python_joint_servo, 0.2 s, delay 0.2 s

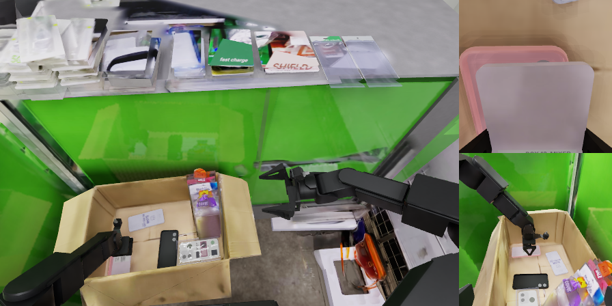R joints 71 130 -52 -102 -80 37 -19, 393 -89 490, 5 98 -21, 100 -5 -2, 99. L joints 47 -54 -94 66 95 14 -43, 368 440 41, 0 0 -100, 6 -100 0, 67. Camera 92 50 1140, 56 -6 -83, -6 -100 3
right.servo_j([1.231, 2.275, -0.905, -1.786, -1.390, 0.638, -0.324])
right.gripper.move(0.099)
left.servo_j([0.823, -0.938, -1.646, 1.156, 1.652, 0.251, -0.748])
left.gripper.move(0.067)

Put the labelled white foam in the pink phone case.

left.servo_j([0.807, -0.916, -1.646, 1.115, 1.652, 0.217, -0.735])
left.gripper.move(0.062)
